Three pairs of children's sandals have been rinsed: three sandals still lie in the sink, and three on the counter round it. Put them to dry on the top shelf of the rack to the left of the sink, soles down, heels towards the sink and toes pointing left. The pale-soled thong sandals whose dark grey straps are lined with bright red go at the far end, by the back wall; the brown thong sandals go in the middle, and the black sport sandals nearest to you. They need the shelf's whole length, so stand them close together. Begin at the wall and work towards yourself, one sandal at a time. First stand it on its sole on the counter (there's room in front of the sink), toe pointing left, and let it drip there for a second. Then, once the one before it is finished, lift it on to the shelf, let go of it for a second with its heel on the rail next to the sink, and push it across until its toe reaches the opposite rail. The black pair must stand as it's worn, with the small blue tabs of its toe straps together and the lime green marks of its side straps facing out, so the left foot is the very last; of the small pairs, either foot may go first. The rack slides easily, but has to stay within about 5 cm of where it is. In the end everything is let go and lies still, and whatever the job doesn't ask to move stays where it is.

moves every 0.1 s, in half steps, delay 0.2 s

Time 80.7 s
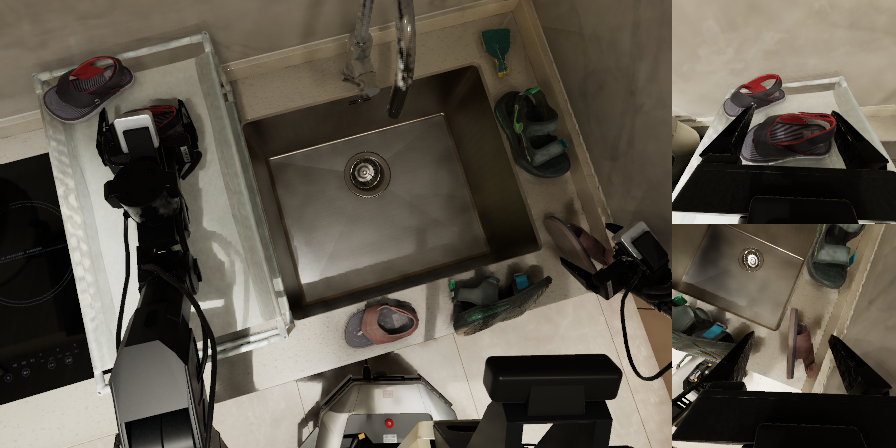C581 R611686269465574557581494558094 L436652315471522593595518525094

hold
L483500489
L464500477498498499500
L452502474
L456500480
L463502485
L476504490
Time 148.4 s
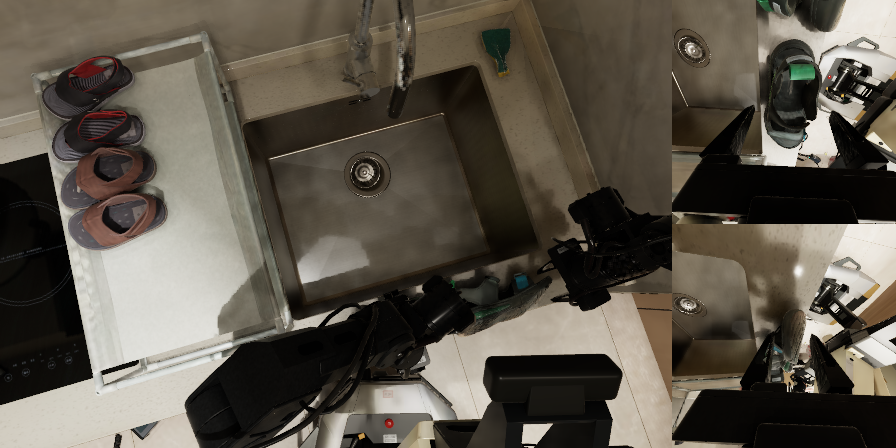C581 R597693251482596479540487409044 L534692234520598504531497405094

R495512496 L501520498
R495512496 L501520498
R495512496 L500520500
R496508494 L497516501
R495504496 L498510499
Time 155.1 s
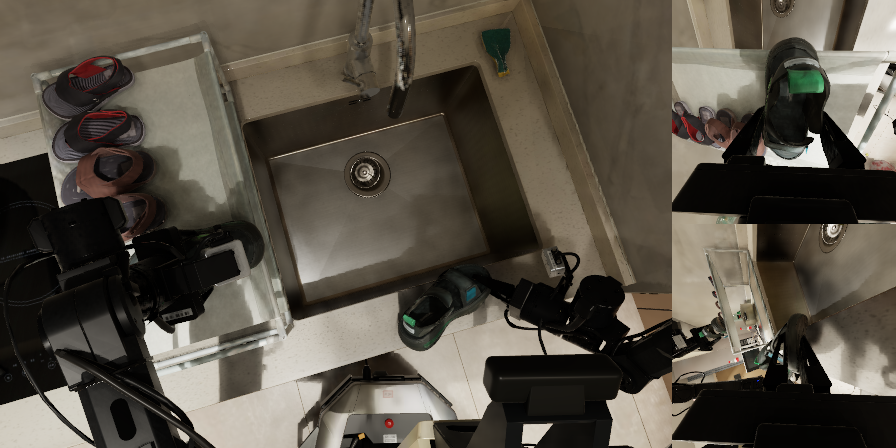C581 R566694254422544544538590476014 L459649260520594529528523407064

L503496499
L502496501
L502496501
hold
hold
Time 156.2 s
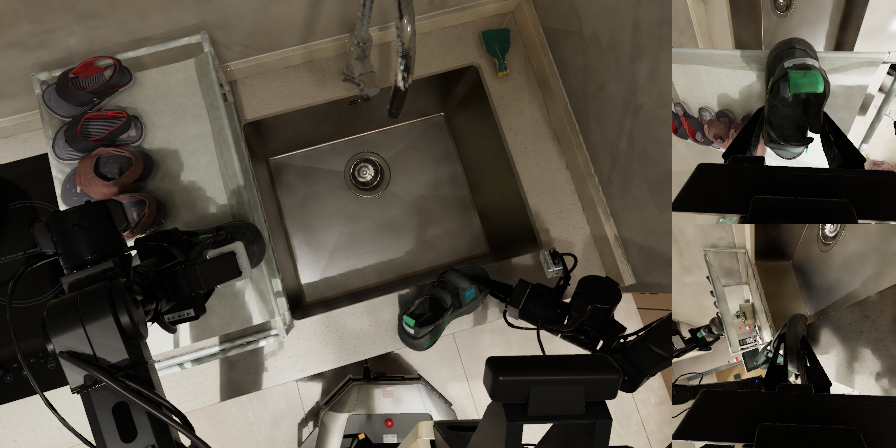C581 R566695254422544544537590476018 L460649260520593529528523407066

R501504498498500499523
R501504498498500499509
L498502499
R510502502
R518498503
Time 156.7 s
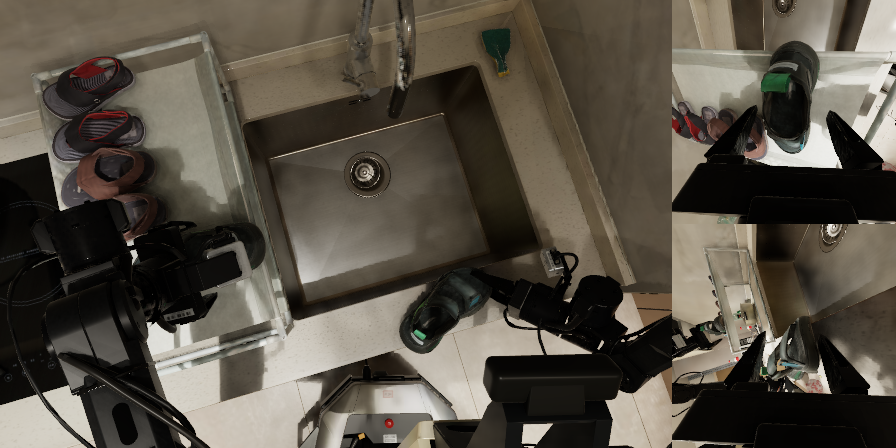C581 R566695254422544544537590477065 L460649260520593530528524407087

R524494504
R525490502
R527490502
R527490502
R531490504501502498500
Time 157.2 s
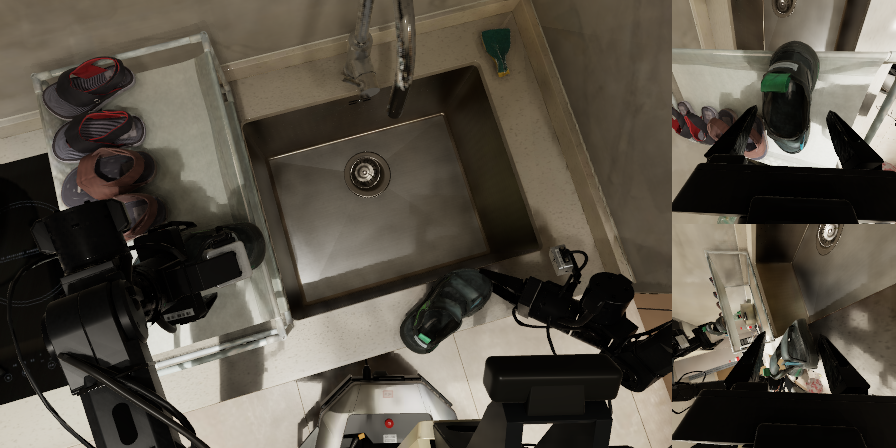C581 R570694255422544544537590476065 L460649260520593530528524407087

R534490505500504496500
R540490503495504491500
R540488503492506488500
R528480505490508487500
R513478505488508487500
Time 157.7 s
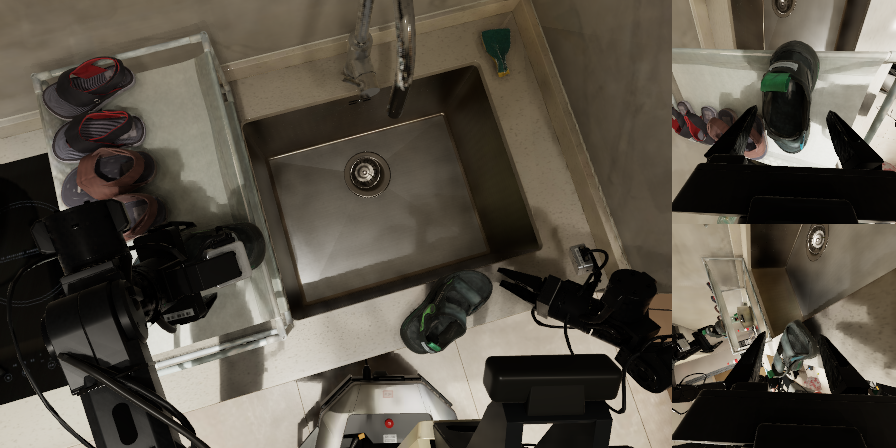C581 R578694255425550543541587472065 L460649260520593530528524407087

R499476502486506486500
R489476495486504486500
R481476492485502485500
R476476490482502486500
R471474490482502486500 L508496507
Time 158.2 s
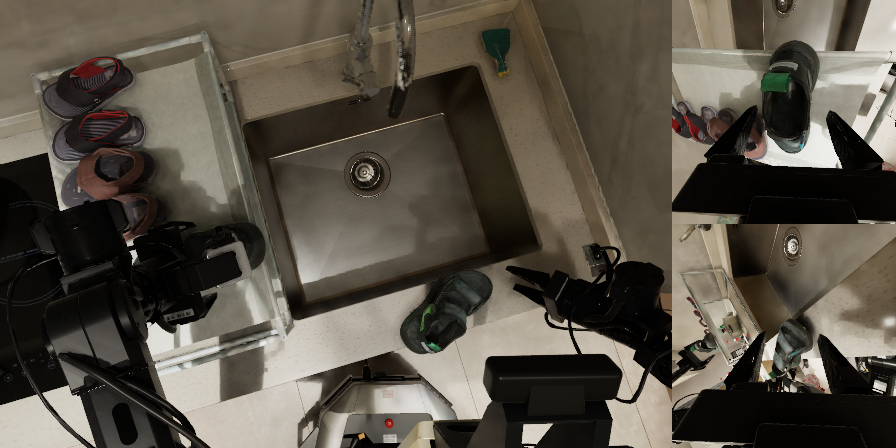C581 R581691254436566539551575458065 L460649260520593530528524407087

R470476488483502484500 L515492515
R467478486481502483500 L530488521
R466478484479502483500 L537490521
R462480482480502481500 L544492520
R459484479479500478500 L547492517500504500500
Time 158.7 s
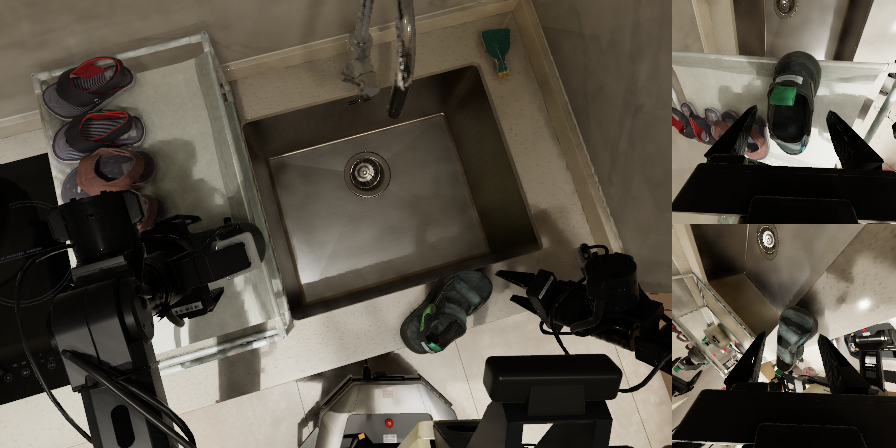C581 R576687251449581528560557443065 L463647263519594530529524407087

R457486478479500478500 L546494514498502504500
R457486478479502478500 L544496514498502504500
R457488474479502478500 L542502513500502506500
R455488473481500477500 L540508512499502508500
R470494483490498487500 L529506508
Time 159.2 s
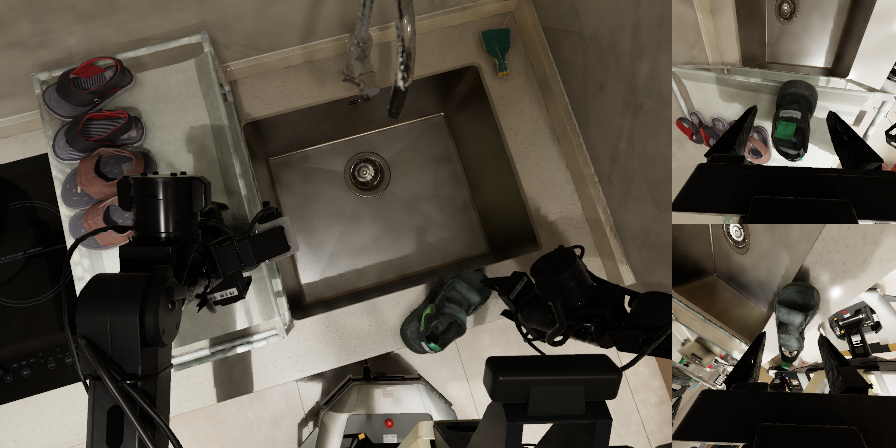C581 R568683245468594513565532431065 L472646266514595529530524408087

R472496484491498490500 L527508509500502506500
R480496479489502485500 L520508508500498511500
R473494482491500485500 L529508508500502506500
R481500488493498491500 L520506504
R483500489496500494500 L516506502500502504500
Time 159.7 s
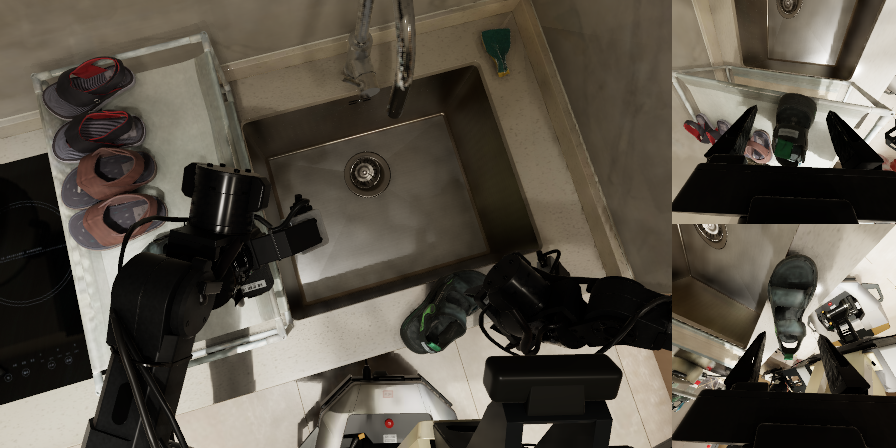C581 R562681241481598503567515427065 L477647268506595529529526408087

R487498488497502492500 L514506503500498506500
R486496488497500492500 L518508503500500504500
R485498489494500493500 L517510505500500506500
R484498487494500493500 L516508504500500506500
R485498489496500494500 L516508504500500504500
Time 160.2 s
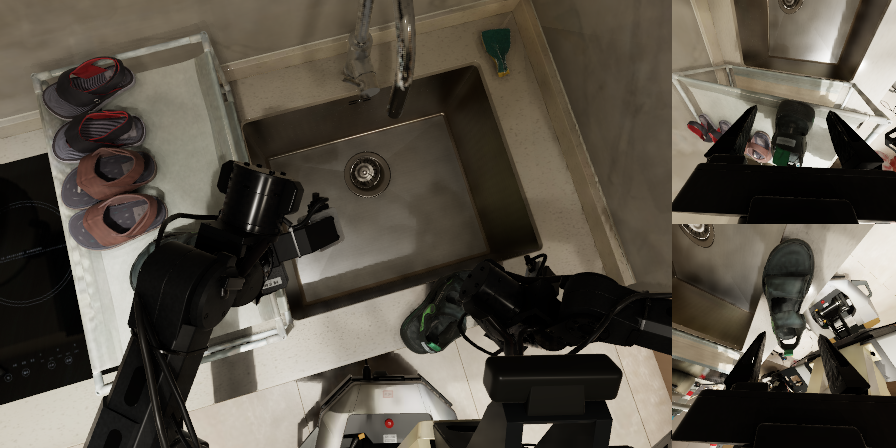C581 R559681238487599499567508426065 L480648268500595530529528409087

R490500492 L512504503
R494500498 L506502500
hold
hold
hold
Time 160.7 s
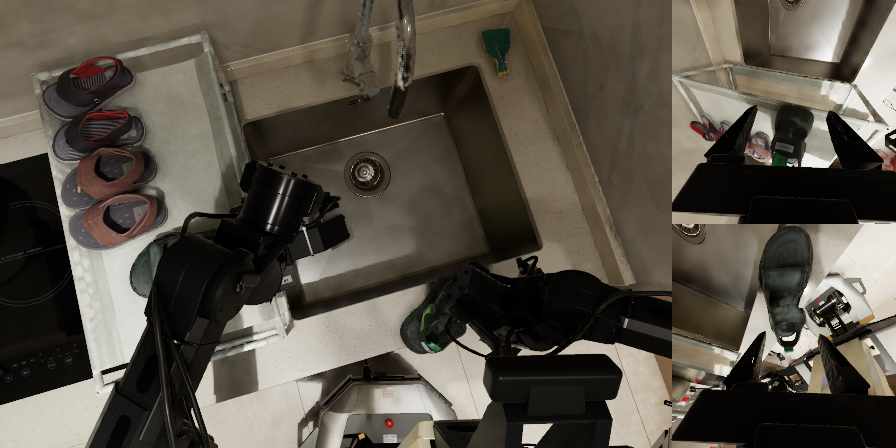C581 R557680237490599496567504426065 L482649269497595530529529409087

hold
hold
hold
hold
R500500500500500500529 L500500500500500500460
R500500500500500500529 L500500500500500500460
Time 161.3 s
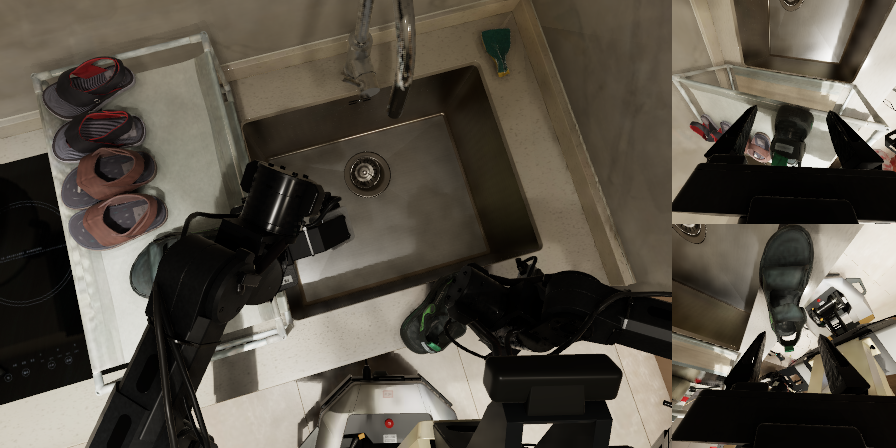C581 R557680237491599496567504426065 L482649269498595530529529409087

R502500501500500500516 L491504496500500500460
L481510492500500500472
R496522500501498498500 L466514488499500502485
R488542502500496496500 L454510486
R488558497498494495500 L451502482
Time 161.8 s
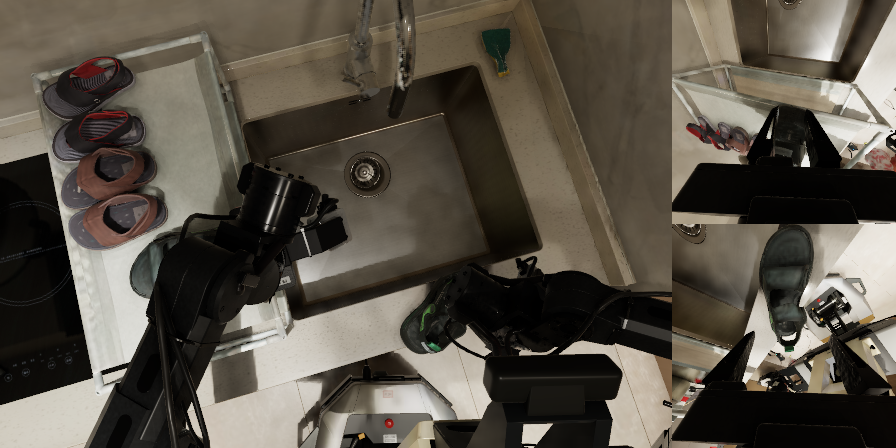C581 R557680237490599497567504426094 L481652268498596529528529408029

R494560500498496495500 L456496480
R498550499 L462494482
R500538500 L471494486
R501530498 L474496489
R503526499 L476496490
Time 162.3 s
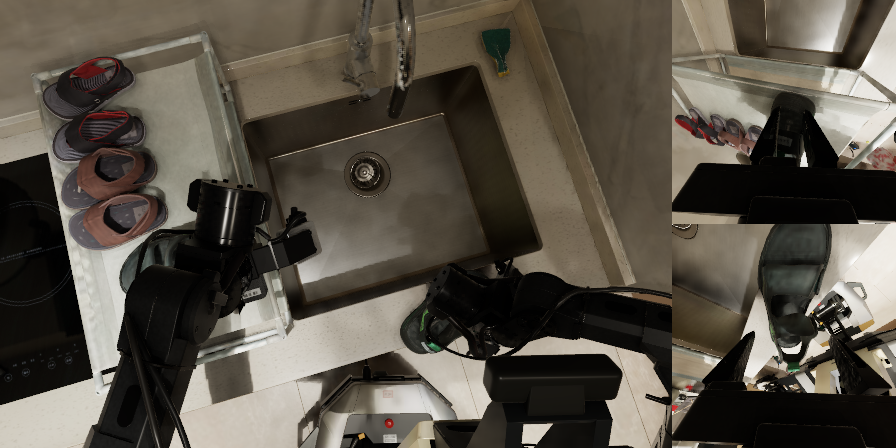C581 R554691237493600497569503428094 L472653265498596529528528408027

R503524499 L478496491
R503522499 L480496492
R501520498 L481498492
R503520499 L481498492
R503520497 L482498491
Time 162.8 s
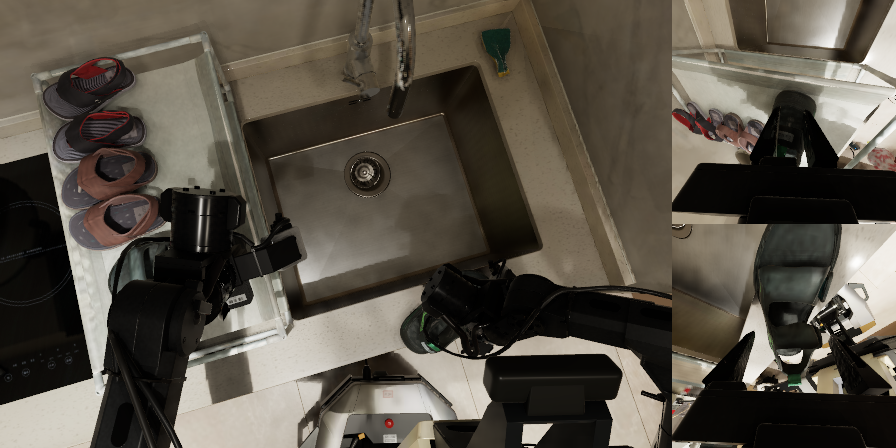C581 R554696237493600497569503428094 L468652264499595530528529409027

R503514499 L486498492
R503508499 L491498496
R502506501 L494498498
R502504501 L496498498
R502504501
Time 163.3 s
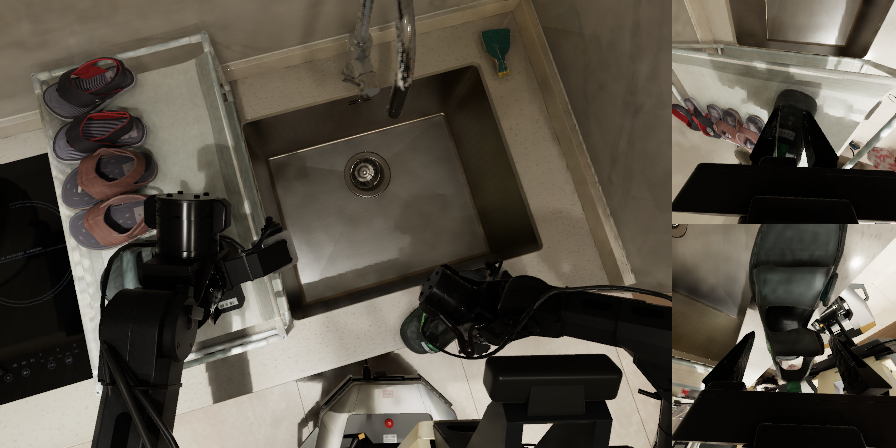C581 R554698237493600497569502428094 L466652263498595530528529409027

R503504499
R503504499
hold
hold
hold
hold
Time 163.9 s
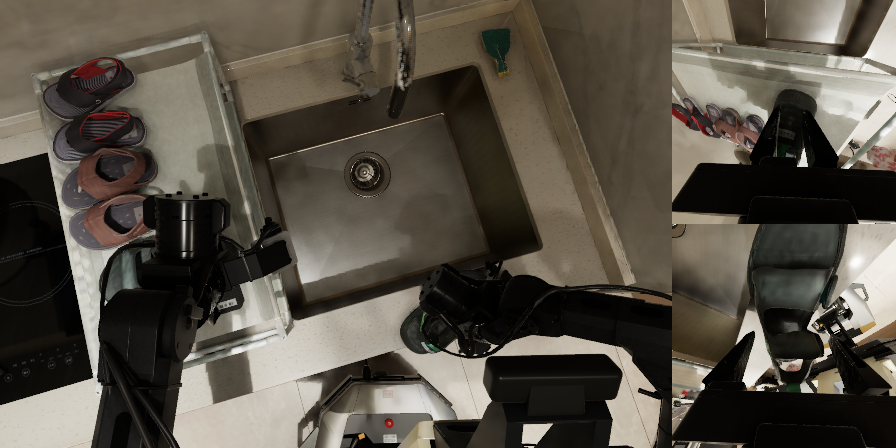C581 R554699237493600496569502428094 L466652262498596530528529409027

R500500500500500500460
R500500500500500500460
R499498502500500500460
R502500501501500498460
R503502499501500498460
R501502498500500500460
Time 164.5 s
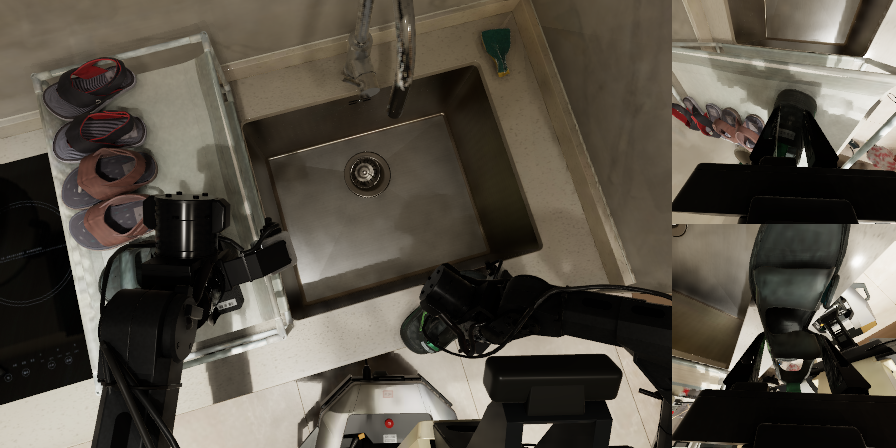C581 R554699237493600496569503427066 L465652262498596529528529409026

R500480500
R501460498
R497448501500494500490
R491442505503486503460
R491452507504476506460
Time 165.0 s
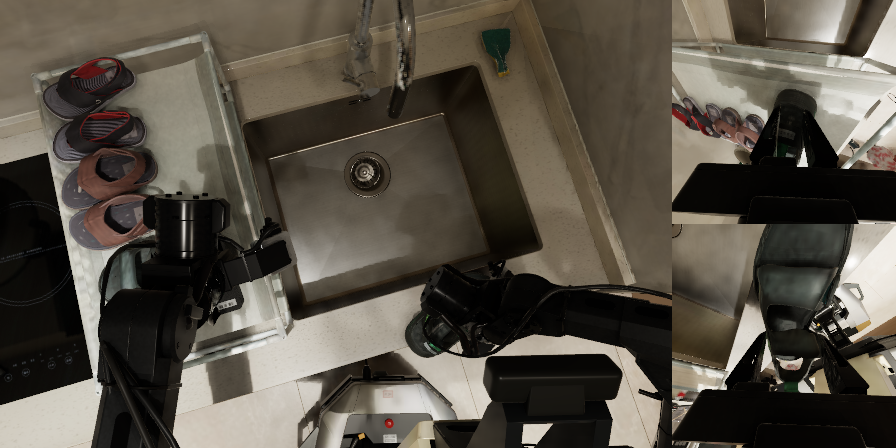C581 R555696236495600495570499428061 L465652262498596529528529409026

R491464505506468507460
R491472505505466504460
R493476506505464504460
R491484507505462504490
R491488505506462502490
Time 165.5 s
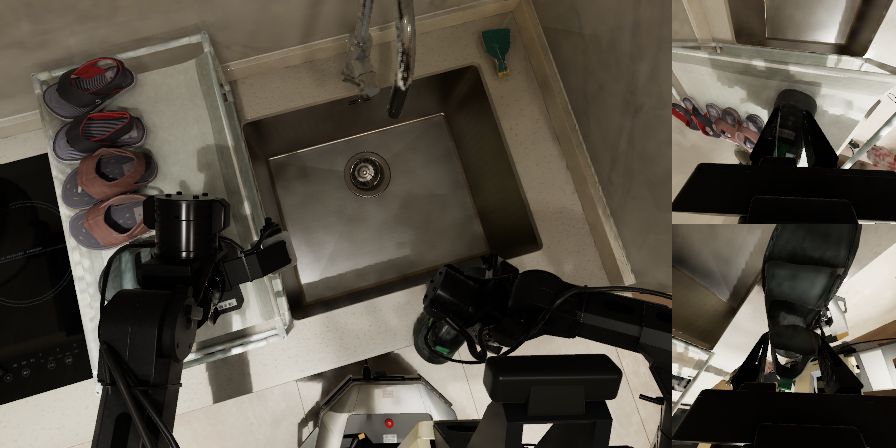C581 R555688237496600495586501449056 L465652262498596529528529409026

R492488503506464502490
R490490503503464503490
R492492503503462503490
R491492505505462504490
R491492505504464502490
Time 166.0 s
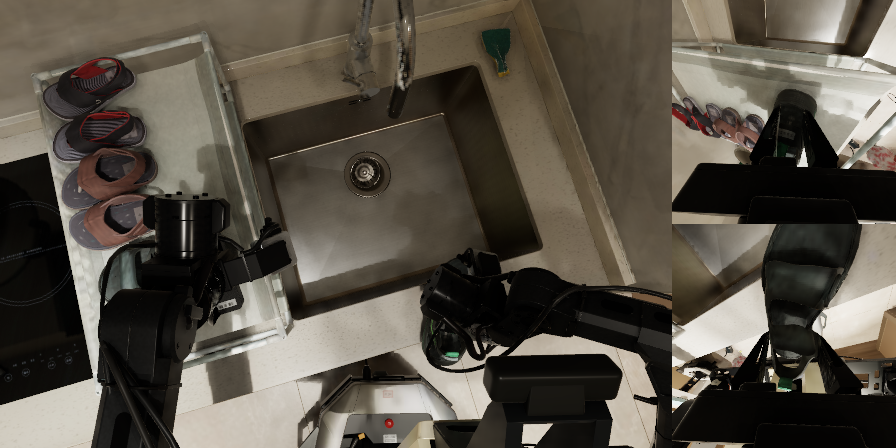C581 R554688237497600495598502482056 L465652262498596529528529409026

R491490505504464502490
R490492504505462504490
R492492503503462503490
R493492506503464503490
R491492505505464504490
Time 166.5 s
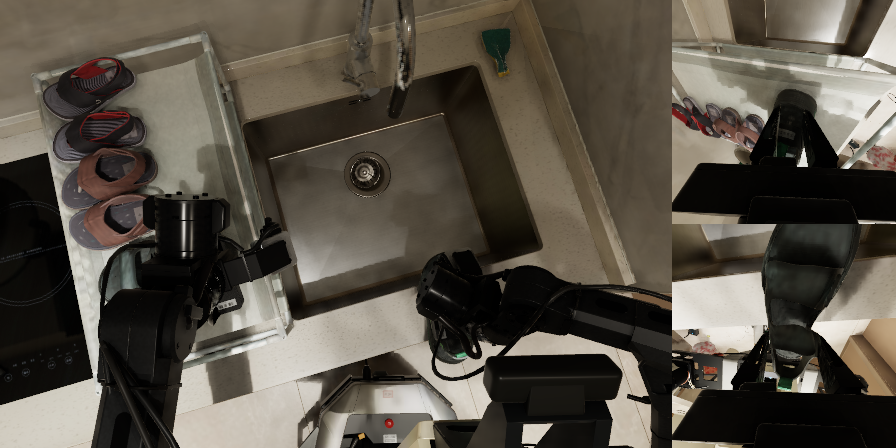C581 R554688238499600496598502518056 L465652262498596529528529409026

R491494505506464502490
R491492505504462502490
R490492504503462503490
R491494505503464503490
R491492505504464502490
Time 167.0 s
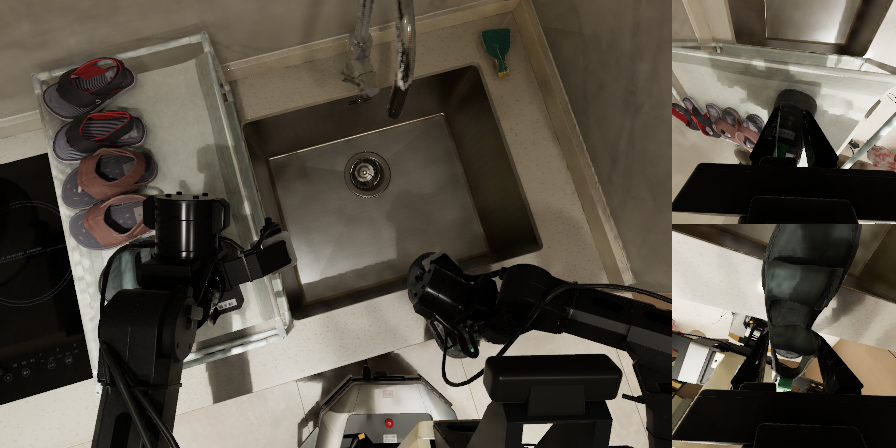C581 R553688239500600497586502551056 L465652262498596529528529409026

R491492507506462502490
R489492506505462504490
R490492504503464503490
R489492506504464502490
R491492505504462502490
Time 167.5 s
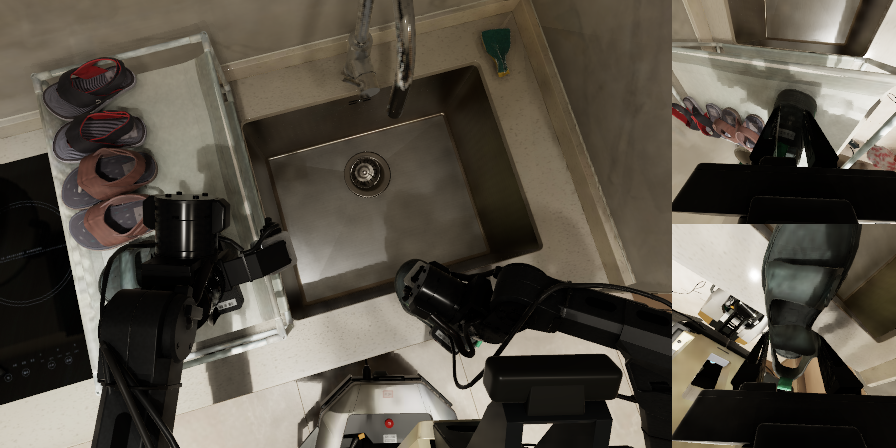C581 R552688239501600498563501578056 L465652262498596529528529409026

R490492503503462503490
R490492504503464503490
R490490504506464502490
R490492504506462502490
R490490503504462502490
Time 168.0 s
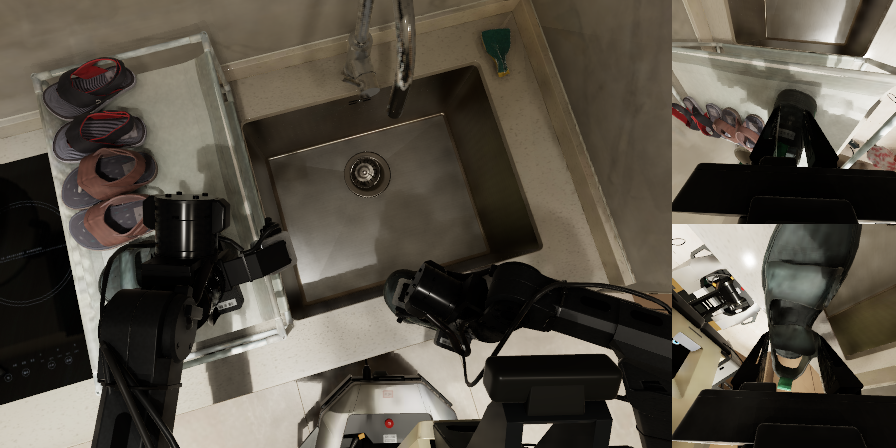C581 R552688240502600499532500595056 L465652262498596529528529409026

R490490504504464502490
R488492502506462502490
R488492502506462502490
R489494500503464503490
R490496498504466502490
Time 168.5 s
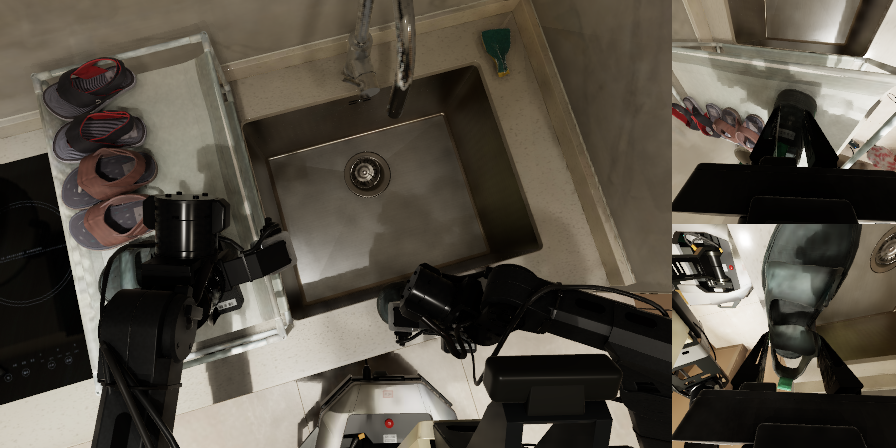C581 R550688241503600502497498600056 L465652262498596529528529409026

R490508498506474502490 L486502497
R491518496506480502490 L476502496
R494512498504490502490 L478502495
R497508503 L481502494
R495508507 L483502495
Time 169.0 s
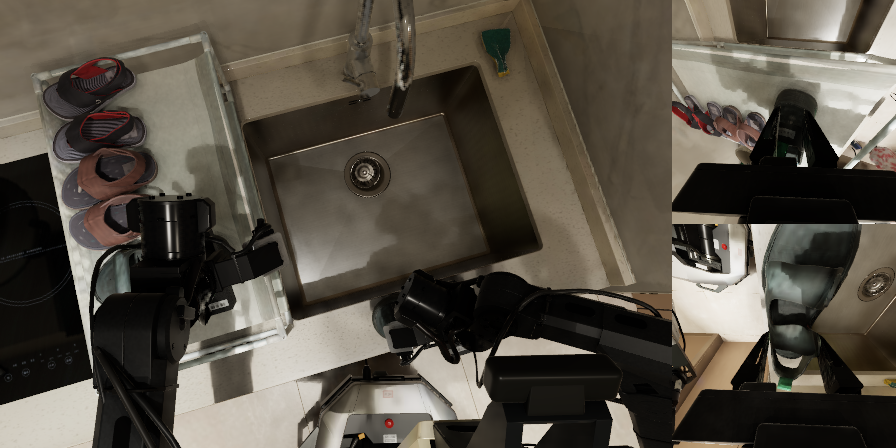C581 R549691240503600504472497596056 L463652262498595530528530409026

R498510504 L481502494
R498510504 L483504495
R498508504 L483504495
R498508504 L483504495
R498510506 L484504496
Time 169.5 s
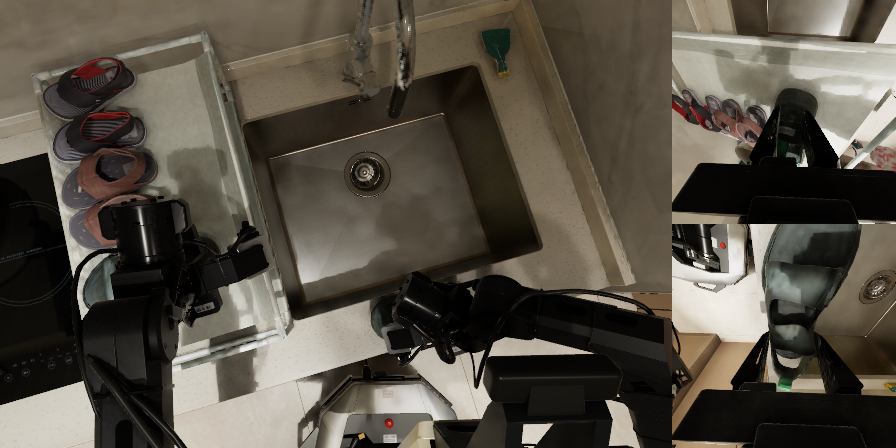C581 R549695240502600505471496596056 L459652262498595531528530409026

R500508506 L491504496
R500508506 L495504496
R500508506 L499504497
R500508506 L500506496
R500508506 L502506496
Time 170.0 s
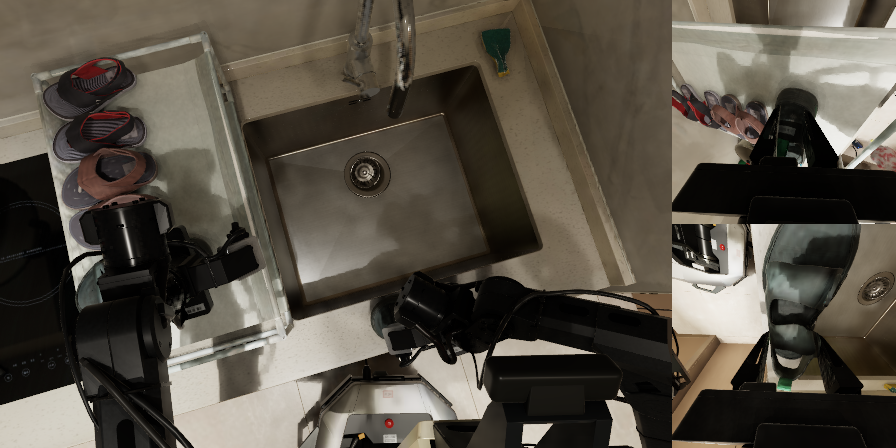C581 R549695239501600505471495596056 L456652261497595531528530409026

R500508506 L501504498
R500508506
R500508506
R498506506500502500532 L511502500498500499483
R498506504500502500532 L522504500500500500483
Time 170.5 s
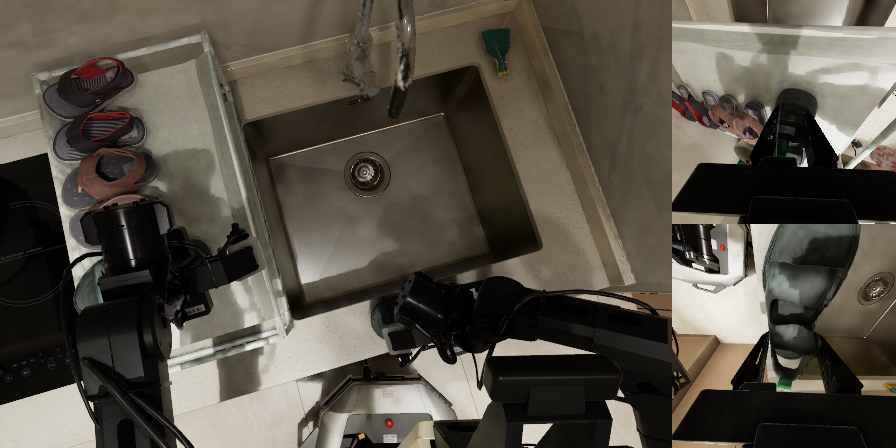C581 R549695239501600505471495596056 L456652261497595530528530409026

R498504504500502500526 L529502492499502497491
R498492499501500503507 L532500481
R496472498 L523492460500504494500
R497456497 L515490441499506491500
R493440497 L502490438500502494500
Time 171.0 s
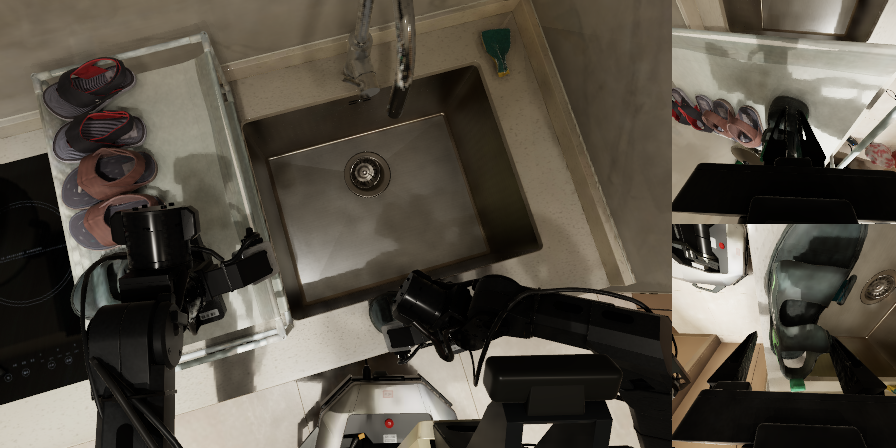C581 R549696240502600505471496596087 L461653258498596527529527408009

R489432495 L496494440500500496500
R501436503500498504500 L487500453
R514442512498498504500 L478504465
R537450520497500503500 L470508479
R553454528496502505500 L464512487
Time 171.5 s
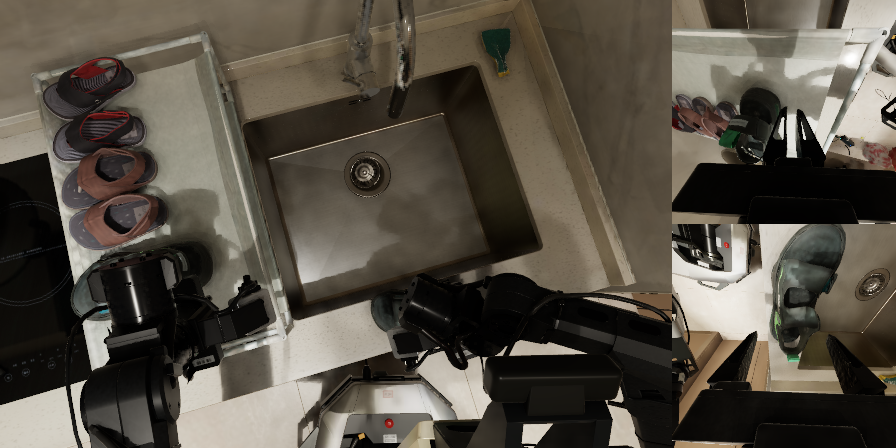C581 R550685239503600504470497595088 L461653245504597526527524407009

R551462528497504503500 L471510492
R556466523 L468512493
R561468519497500503500 L466514493
R560470516 L464516492499496502500
R564468518 L466516488
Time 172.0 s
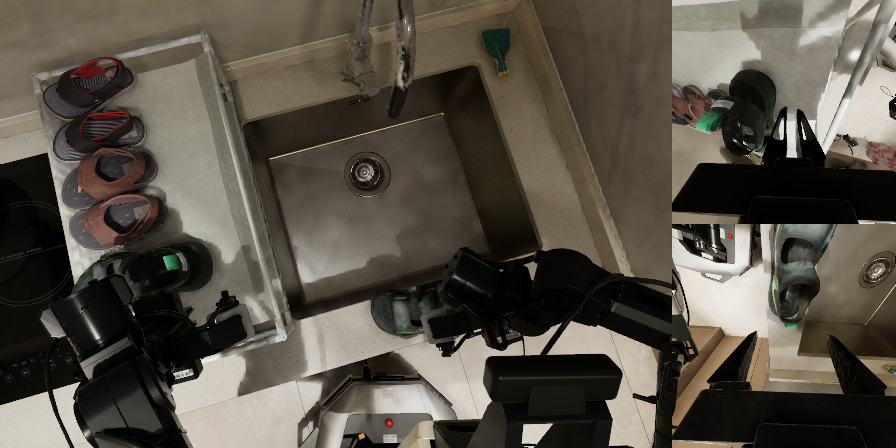C581 R562678244503600500470500595088 L454655242503596527526526407009

R567470515 L467516486
R563474515 L469514487
R564472513 L467514495
R568474513 L463514500
R565476511503502503500 L464514503
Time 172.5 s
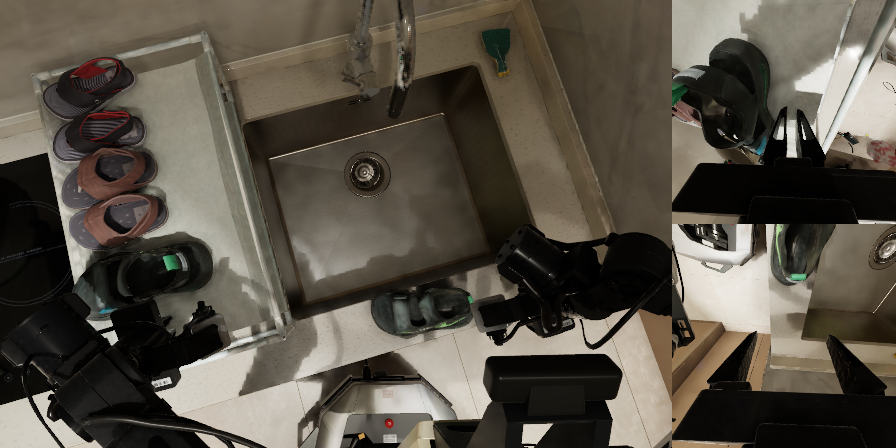C581 R577673248502600499470501595088 L446658239501596527526526407009

R565476509507502503500 L469510511
R566476508506502502500 L475506520
R562476506506502502500 L478506521
R539482505505502504500 L485504515
R530486501 L492502514
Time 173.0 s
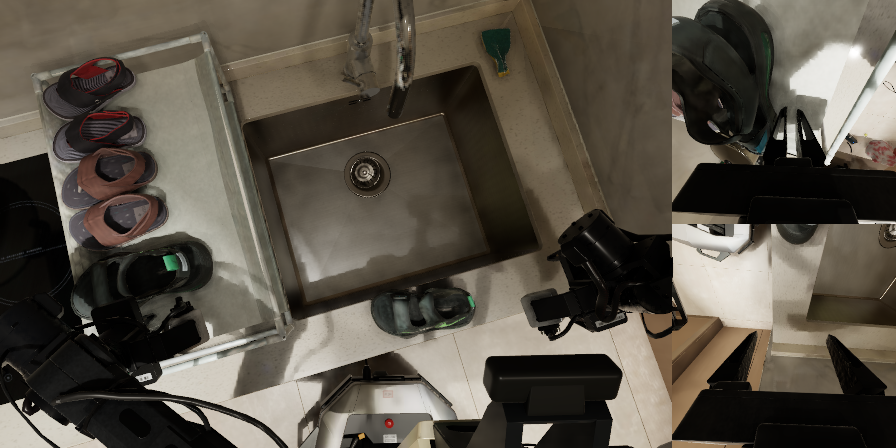C581 R593669250502600501470500595088 L440661240502596526528525407009

R530486501504502502500 L497500514
R530488501 L497498514
R525488502506502502500 L497498512
R521490502 L496500509
R517490501 L498500510
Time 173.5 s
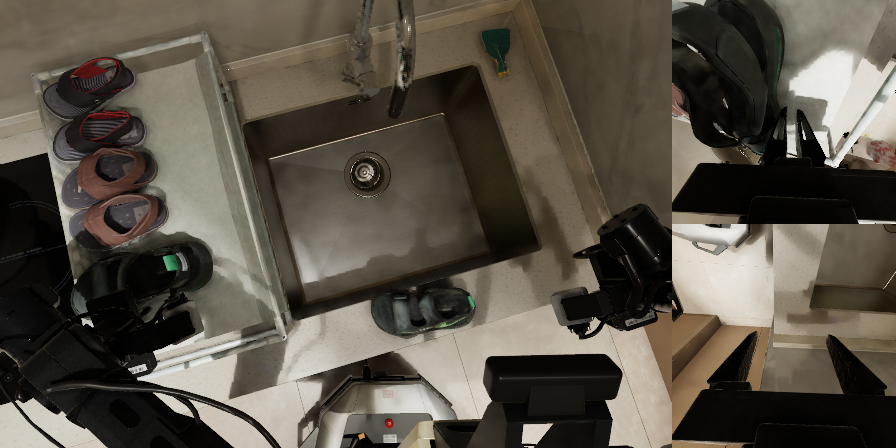C581 R601667251502600503471498596088 L438661242502596526528525407009

R514490502 L496500509
R514490502 L498498510
R515490500504500502500 L498498510
R511492500 L498498510
R504492500 L496500509
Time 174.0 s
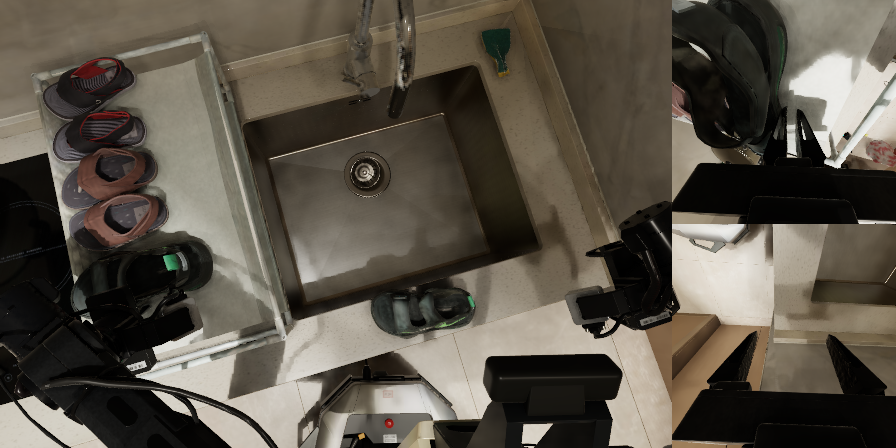C581 R605666252502600504471497596088 L438661243502597526528524407009

R500494500 L497500507
R498494499 L497500507
R500494500 L497498507
R500494500 L497498507
R500496500 L498500504
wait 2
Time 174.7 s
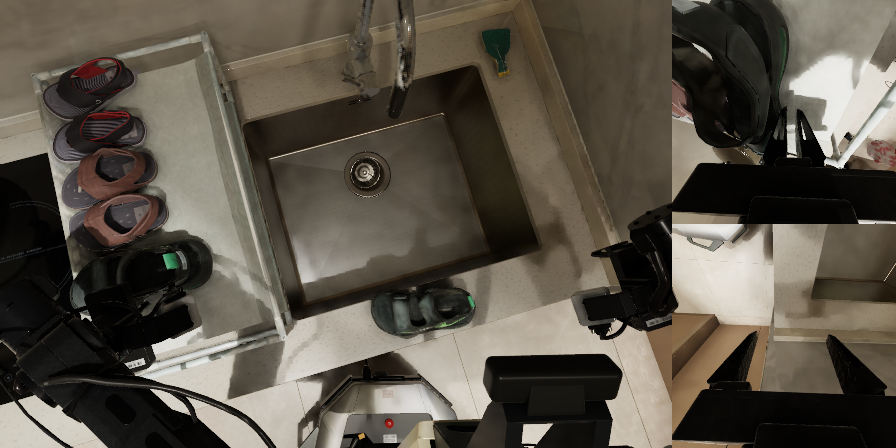C581 R606665251502600505471496596088 L438661244502597526528525407009

hold
hold
L506494490500500500540
L511490479500500500540
L521484480500500500527
L531480489502498501508
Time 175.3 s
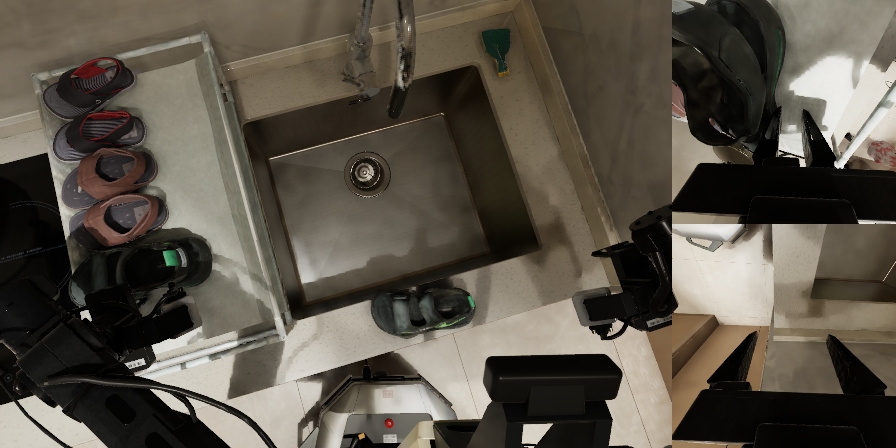C581 R606665251501600505471495596088 L438661243502597526528524407032

L537478489499500502500
L541478484
L553476481496504498500
L564472476494504498500
L568472481493506495500
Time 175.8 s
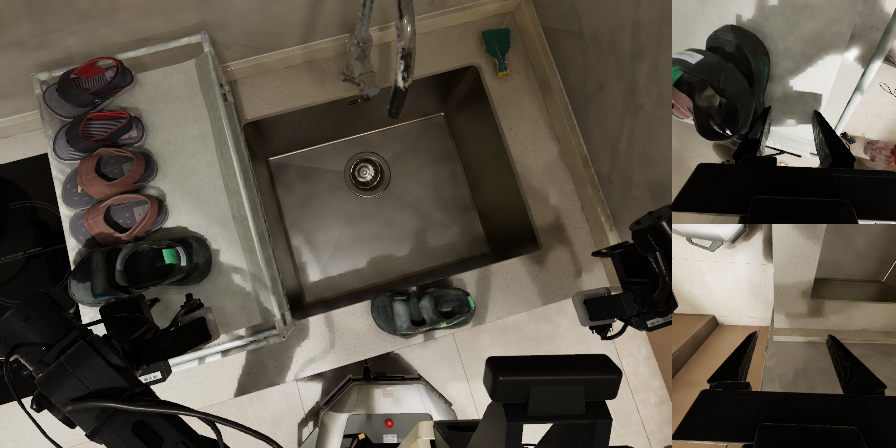C581 R606665251501600505471495596088 L445657240503597525528523407050

L567476489494510493500
L560482496493512491500
L556488501493512486500
L552492506493512486500
L549496507492512488500
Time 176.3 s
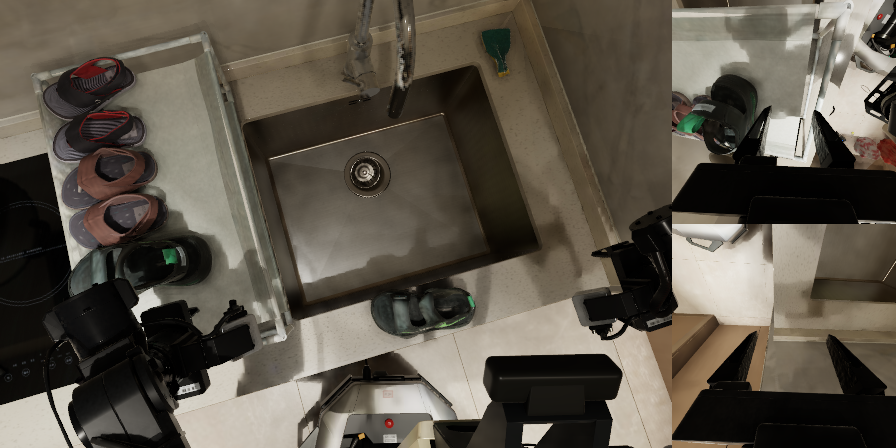C581 R606665251501600505471495596088 L460652237509598518526515405050

L550500510490512487500
L551504512490512487500
L554508516489514489500
L559510515489514489500
L567516517489512491500
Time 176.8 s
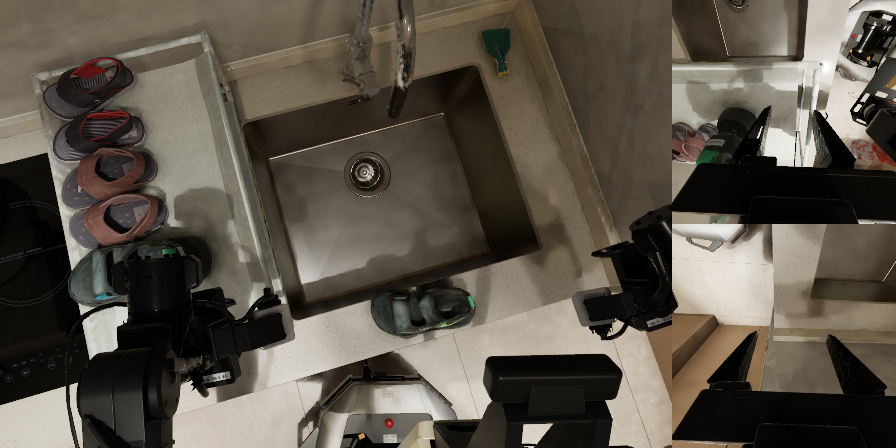C581 R606665251501600505471495596088 L472652239519598510521506402050

L570520518488512493500
L549514512492512494500
L547520511492508499500
L556524510490504503500
L567526510491510501500
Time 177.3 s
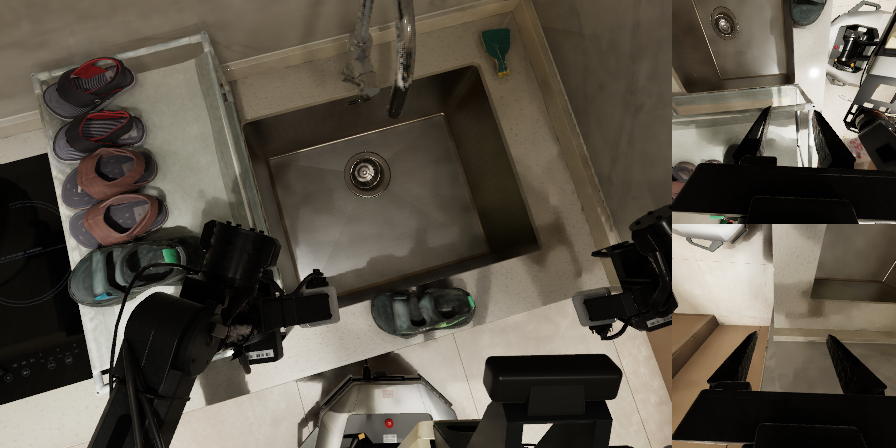C581 R606665251501600505471495596088 L485655243525597501515497401050

L567532510490510503500
L568536508491508505500
L571538507491506505500
L547528502494506504500
L545528501496506505500
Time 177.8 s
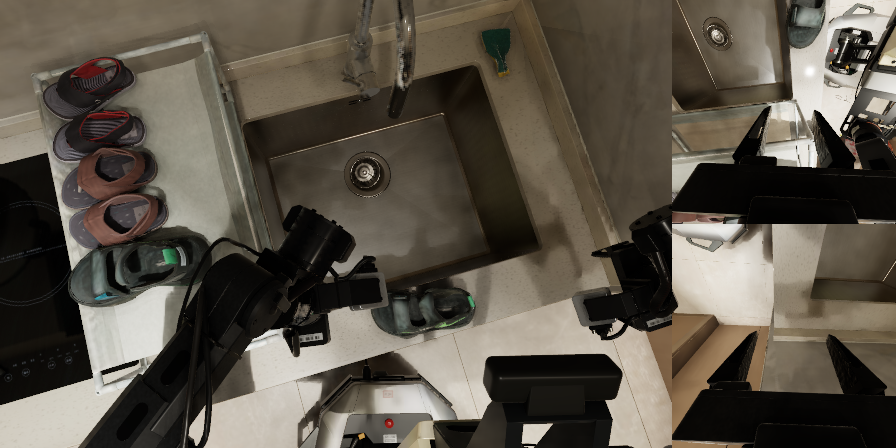C581 R606665251501600505471495596088 L500661246523597495512492401050

L556530501496504505500
L568536502496504505500
L544530499496504505500
L545530497497504507500
L554532496499502508500
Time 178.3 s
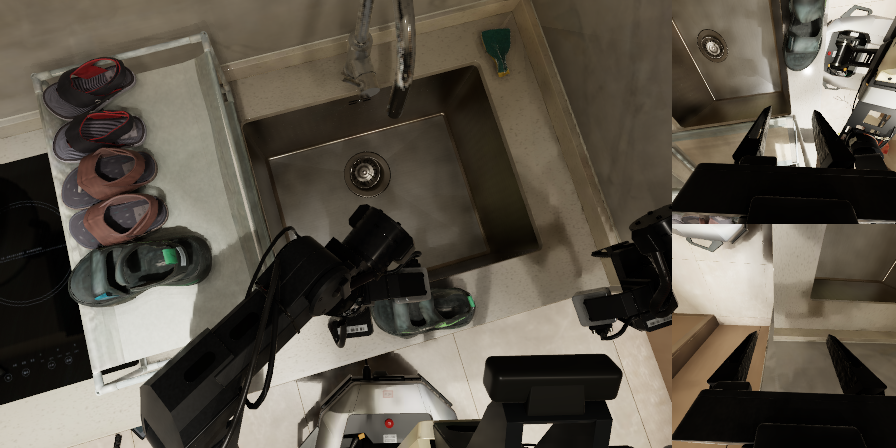C581 R606665251501600505471495596088 L513667247520598492510490401050

L568538493497506507500
L544530494498506506500
L544530492500504506500
L553530492501502507500
L563532489500504506500
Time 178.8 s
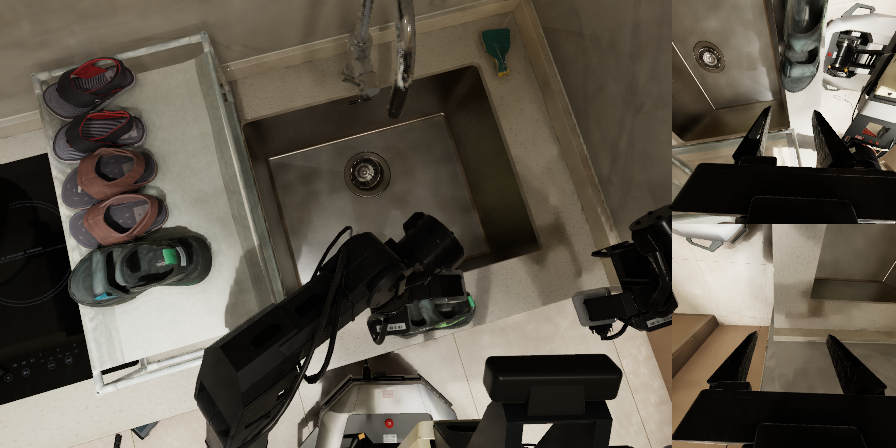C581 R606665251501600505471495596088 L525673246515599492509491401050

L545530490500504506500
L537524489
L533520488502502505500
L531516489
L526514489501502503500
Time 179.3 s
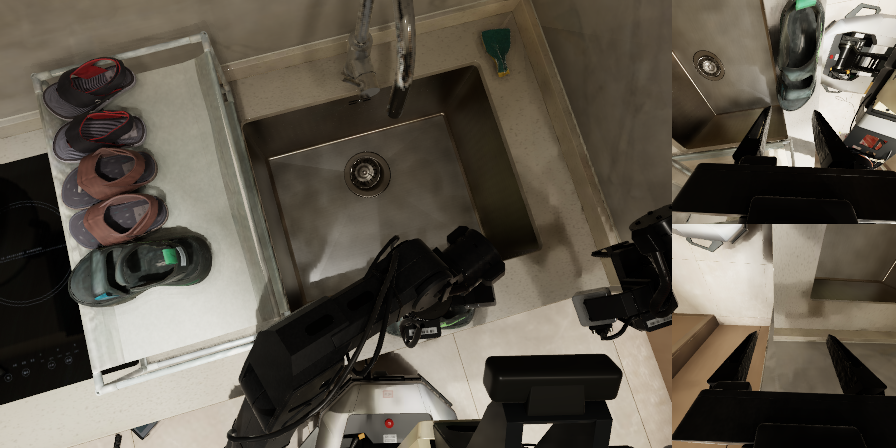C581 R606665251501600505471495596088 L536679245512599494509493401050

L520512493
L518510494501500503500
L514508497
L513508495501502503500
L513508495
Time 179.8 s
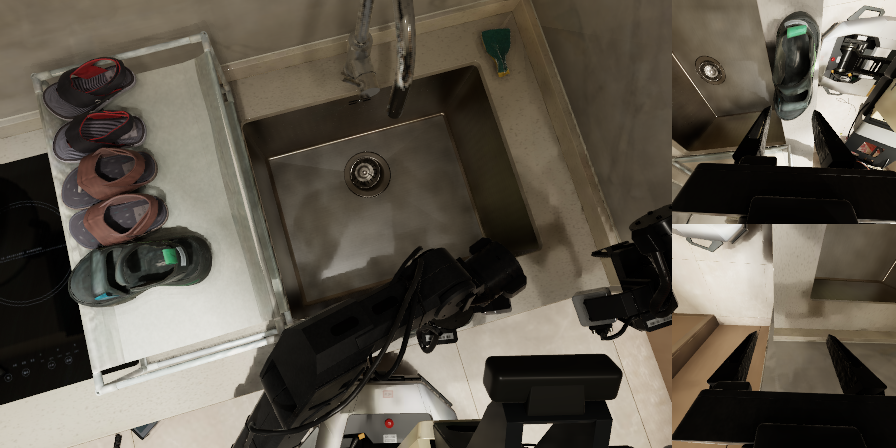C581 R606665251501600505471495596088 L542681243511599496509495401050

L513508495501502503500
L505506498
L501504498
hold
hold
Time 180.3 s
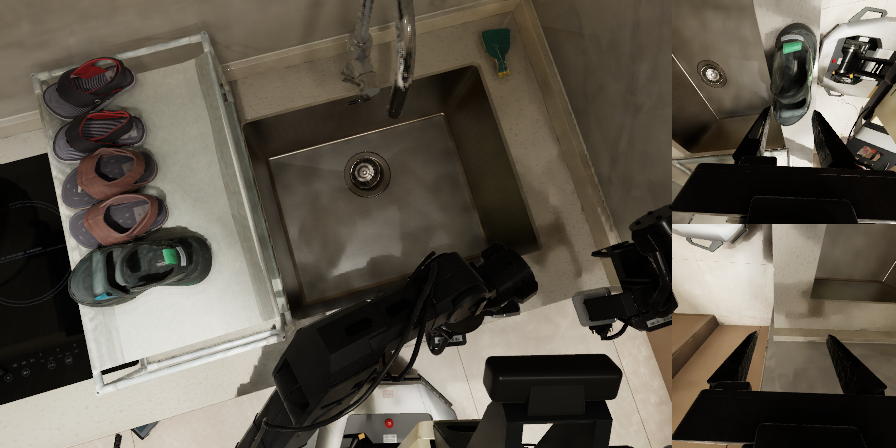C581 R606665251501600505471495596088 L545682243510599497509496400050

hold
hold
hold
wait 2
L500500500500500500540
L500500500500500500540
